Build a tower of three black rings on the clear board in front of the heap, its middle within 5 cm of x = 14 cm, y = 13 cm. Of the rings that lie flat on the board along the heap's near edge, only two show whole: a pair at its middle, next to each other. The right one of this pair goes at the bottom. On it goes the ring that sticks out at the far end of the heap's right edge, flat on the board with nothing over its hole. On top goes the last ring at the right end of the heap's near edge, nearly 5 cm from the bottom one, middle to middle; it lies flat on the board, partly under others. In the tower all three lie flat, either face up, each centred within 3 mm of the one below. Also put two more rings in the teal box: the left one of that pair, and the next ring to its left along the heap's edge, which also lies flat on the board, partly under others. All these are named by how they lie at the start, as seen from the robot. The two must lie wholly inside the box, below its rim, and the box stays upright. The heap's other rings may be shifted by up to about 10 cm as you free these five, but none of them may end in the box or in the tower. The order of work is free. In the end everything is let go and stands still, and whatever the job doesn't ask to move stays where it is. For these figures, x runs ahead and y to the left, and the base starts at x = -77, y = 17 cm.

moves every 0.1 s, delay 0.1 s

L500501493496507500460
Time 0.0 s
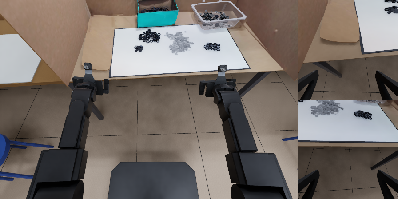C560 R576630351510553584599486497099e579606233 L434629354488553584599517503099e430606235

R500502499 L499504485493514501460
R500502499 L491501480493516503460
R500502499 L491504477491516503469
L497504479491516503486
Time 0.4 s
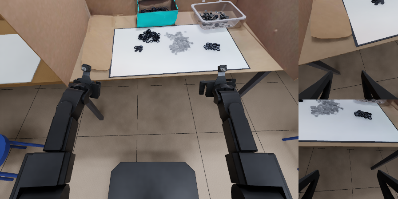C560 R576630351510553584599486497099e579606233 L434629349504560580597516483044e421603233

L498503480492516503500
L497504480492517502500
L495505479491517502500
L494507479490516503500
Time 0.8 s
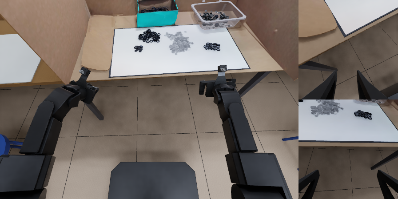C560 R576630351510553584599486497099e579606233 L435629341522569569589515457034e409597232

L495507480491516503500
L495507481491516502500
L493507481490515503500
L492504486492514503500
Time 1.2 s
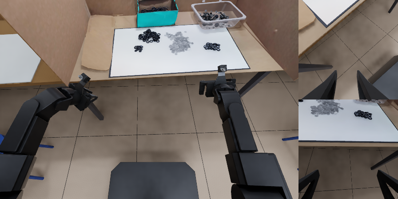C560 R576630351510553584599486497099e579606233 L436632331536577552575510435034e399590232

L494502490494512502500
L493503491494509502500
L495503495496505501500
L495502497497504501500
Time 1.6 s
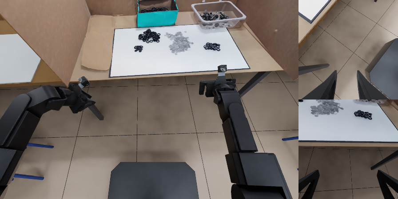C560 R576630351510553584599486497099e579606233 L435632327542582540563505422034e394585235

L497502495496505501500
L495501495496506502500
L494501495496506501500
L495502495496506501500
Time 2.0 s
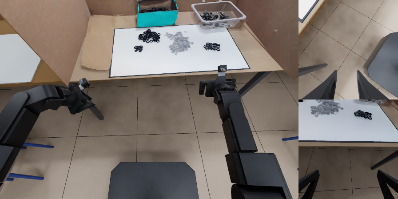C560 R576630351510553584599486497099e579606233 L435632323545584531555501416034e392583237

L494502498497503501500
L495501500
L496501501
L496501501
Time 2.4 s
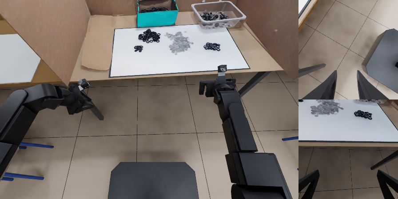C560 R576630351510553584599486497099e579606233 L435633323546584528552500415034e391581239

L496501501
L496501501
L497500501
hold
hold
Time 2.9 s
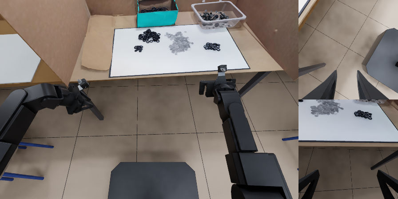C560 R576630351510553584599486497099e579606233 L434633323545585528552500415034e390581239

hold
B505500497
B510500495
B515500494
B518500494
B520500493
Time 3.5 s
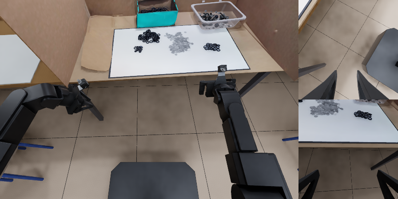C560 R576630352511553584599486497099e579606234 L434633324545585527552500415034e390581241

B521499493
B521499493
B521499493
B521499493
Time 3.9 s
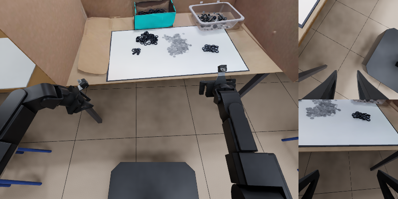C560 R575629352511553584599486496099e578605234 L433632324545585527552500415034e389580241

B521499493
B520499494
B520499493
B520498493
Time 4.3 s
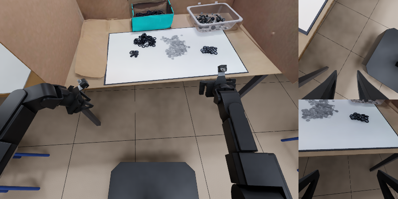C560 R573629350511553584599486496099e576606232 L431632323545585527552500415034e387580239

B520498493
B521498493
B521498493
B521498493
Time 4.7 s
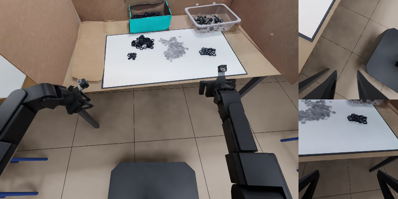C560 R576630351510553584599486497099e579607233 L434633322545585528553500415034e390581238

B521498494
B521498494
B521498493
B521498493
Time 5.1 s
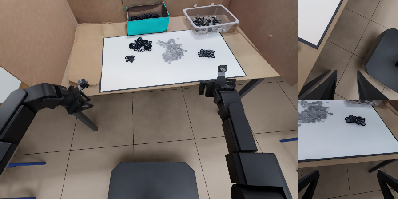C560 R574631350510553584599486497099e577608232 L432634321545585528553500415034e388582237

B521498493
B521498493
B520498493
B520498493
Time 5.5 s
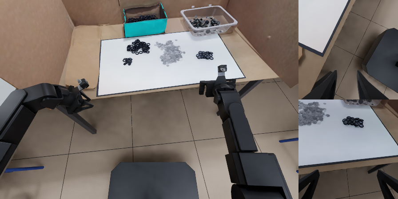C560 R576627352511553584599486497099e579604234 L433631325545585528552500415034e390578241

B520498493
B521498493
B521498493
B521499494
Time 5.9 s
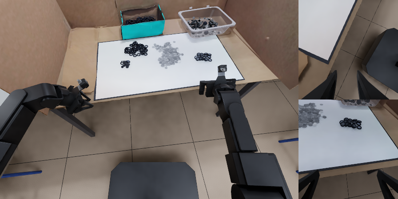C561 R577628349511553584599486496099e580605231 L435632322546585527552500415034e391579238

B521499493
B521499493
B521498493
B521498493
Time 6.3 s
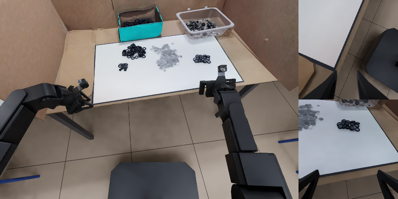C560 R577629352511553584599486496099e579605234 L434632324545585527552500415034e390580241

B521498493
B521498493
B521498493
B521498494
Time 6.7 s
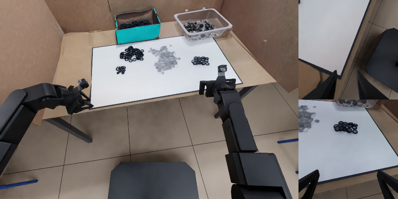C560 R575629352509553584599486498099e580606234 L434632323545585528553500416034e391580238

B521498494
B520498493
B520498493
B520498493
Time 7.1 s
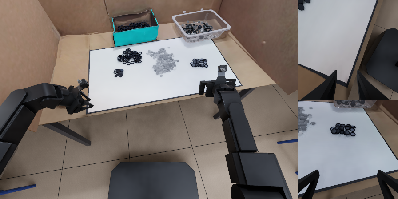C560 R575630351511553584599486496099e578606233 L433633324546585527552500415034e389581241

B521498493
B521499493
B521499493
B521499493
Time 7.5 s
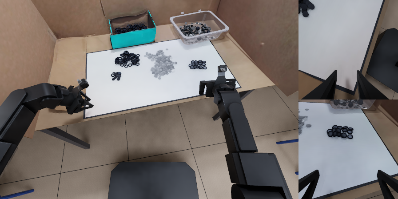C560 R576630350511553584599486497099e579607232 L434634322545585528552500415034e390581238

B521498493
B521498493
B521498494
B521498494
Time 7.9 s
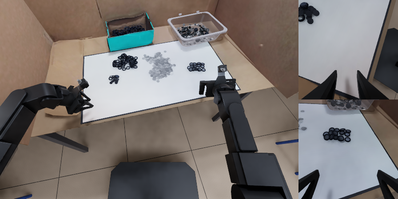C560 R572634348510553584599486497099e576611230 L430637319545585528553500415034e387585235

B521498493
B521498493
B521498493
B521498493
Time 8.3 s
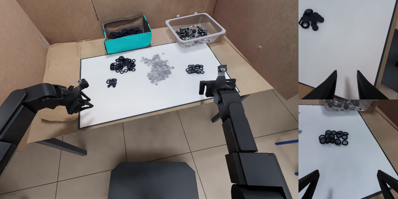C560 R576630353511553584599486496099e578607235 L433634326546585527552500414034e389581243

B521499493
B521499493
B521499493
B521498493
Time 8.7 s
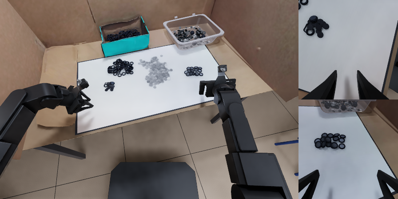C560 R577630352511553584599486496099e580607234 L435634325546585527552500415034e391581241

B521498494
B521498494
B521498493
B521498493
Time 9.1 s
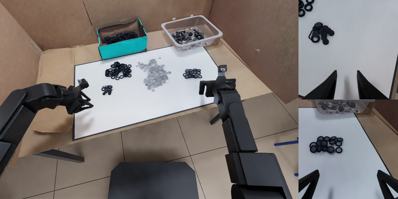C560 R575628351511553584599486496099e577605233 L433631324546585527552500414034e388579241

B520498493
B520498493
B520499493
B521499493
